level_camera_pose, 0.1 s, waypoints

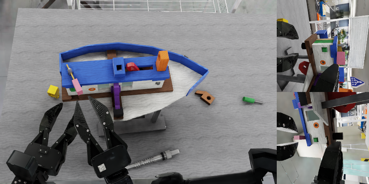R -68 620 243, -44 -26 86, -89 0 -46, 24. L -121 724 265, 30 14 94, 95 0 -30, 35. Camera 867, 8 91 40, 100 -8 0
R483655311456474586411500454024 L470681316530514594595500470035

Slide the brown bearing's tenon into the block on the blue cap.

R491658306451473583413509452046 L470681306530515594595501470036
